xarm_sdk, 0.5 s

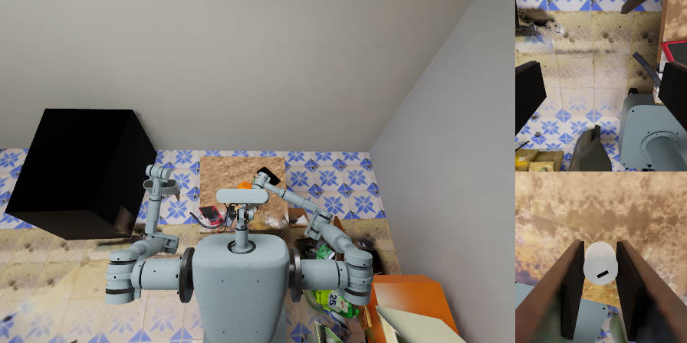R 442 -47 97, 9 2 -100, 34 -94 1, 22. L 455 419 203, 2 0 -100, 4 -100 0, 88. Camera -134 -33 1491, 51 -2 -86, 0 -100 2
right.set_servo_cartesian([441.7, -46.8, 97.4, 179.5, -5.6, 20.0])
right.set_gripper_position(214)
left.set_servo_cartesian([454.6, 419.5, 202.9, -179.9, -1.4, 2.4])
left.set_gripper_position(846)

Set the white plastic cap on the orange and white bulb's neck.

right.set_servo_cartesian([521.4, -12.4, 171.9, 179.4, -5.7, 20.0])
right.set_gripper_position(156)
left.set_servo_cartesian([455.5, 421.1, 204.5, -179.9, -1.4, 2.4])
